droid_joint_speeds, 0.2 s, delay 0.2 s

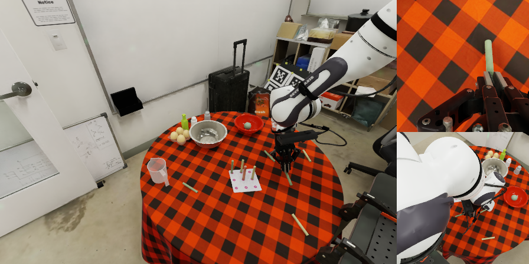R joints -30 42 14 -113 -5 129 24, 457 -109 62, -40 25 -88, 61 79 -5, 8. Camera 304 512 709, 59 -52 -62, -69 -73 -4

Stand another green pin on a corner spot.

[0.60, -0.23, -0.37, -0.41, -0.43, 0.70, 0.95, 1.00]
